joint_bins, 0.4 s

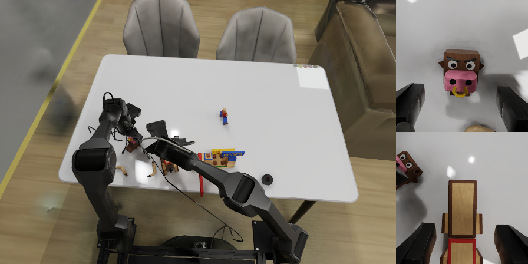R joints 63 133 -131 -22 67 50, 313 170 139, 47 18 -86, 35 -94 0, 54. L joints 6 114 -85 1 67 32, 375 333 80, 4 1 -100, -50 -86 -3, 68. Camera -101 13 960, 51 4 -86, 7 -100 0

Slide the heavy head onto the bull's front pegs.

126 139 125 128 120 127 147 128 139 130 128 120 129 184
